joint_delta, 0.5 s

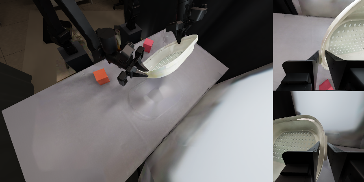R joints 24 115 51 67 1 4, 488 -38 163, 92 39 4, 39 -92 -8, 12. L joints 3 96 78 -36 5 -1, 438 254 163, 59 -6 -80, 1 -100 8, 14. Camera 584 -209 441, -20 29 -94, 62 78 11

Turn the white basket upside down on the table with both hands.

R497578507670492485488 L491505513483479504495
